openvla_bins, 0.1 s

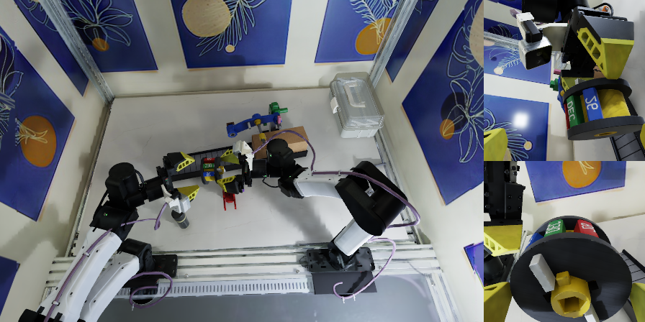R -60 28 853, -99 4 14, 6 -76 64, 84. L -136 38 788, 86 -32 38, 4 81 59, 93. Camera 941, -3 -53 -85

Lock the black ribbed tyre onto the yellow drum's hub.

128 128 128 128 128 128 199 128 128 129 126 127 127 255
